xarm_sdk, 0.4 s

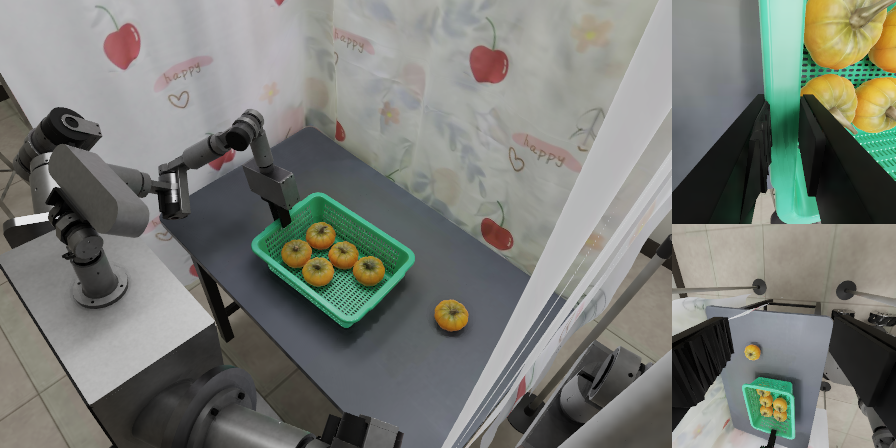R 282 -519 398, 28 0 -96, -96 -4 -28, 72. L 403 223 102, 2 -20 -98, 7 -98 20, 16. Camera -75 -477 1065, 45 47 -76, 72 -69 0
right.set_servo_cartesian([282.4, -518.5, 398.2, -163.8, -0.8, -87.9])
right.set_gripper_position(850)
left.set_servo_cartesian([402.8, 223.3, 101.5, 168.5, -0.4, 4.4])
left.set_gripper_position(194)

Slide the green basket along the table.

right.set_servo_cartesian([282.2, -518.5, 398.0, -163.8, -0.8, -87.9])
right.set_gripper_position(848)
left.set_servo_cartesian([424.1, 226.3, 101.7, 168.5, -0.4, 0.4])
left.set_gripper_position(2)
